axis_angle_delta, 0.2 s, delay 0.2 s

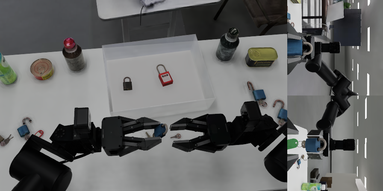R 384 -54 208, 2 100 3, 100 -2 1, 36. L 386 2 237, -4 -100 6, -100 4 -1, 30. Camera 142 55 870, 48 -5 -88, -11 -99 0

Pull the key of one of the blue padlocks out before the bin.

right position: 0.2 1.4 -1.2; rotation: 1.00 0.04 -0.05 13.1; gripper: 3.6
left position: 0.1 -0.7 -0.3; rotation: -0.99 0.09 0.06 11.7; gripper: 1.8
